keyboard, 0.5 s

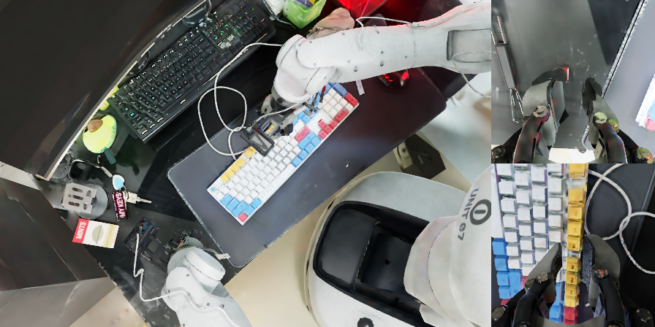R 50 1058 285, -29 89 -34, -76 0 65, 22. L -138 1070 37, -20 93 32, 57 -16 81, 16. Camera 1120, 0 98 20, 100 0 0

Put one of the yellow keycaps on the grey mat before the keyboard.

R> f1 L> d77 r20 w50 i26 q14 l12 x16
